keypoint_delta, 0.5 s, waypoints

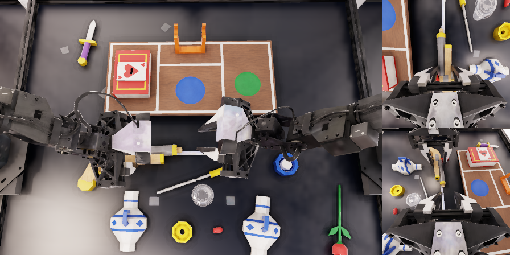R 20 631 152, -76 64 10, 8 -6 99, 34. L -133 676 127, 34 94 1, 4 0 -100, 39. Camera 693, -1 96 27, 100 1 0

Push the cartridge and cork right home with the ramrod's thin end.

R580519491526494417483502421 L500500500499500513501500487
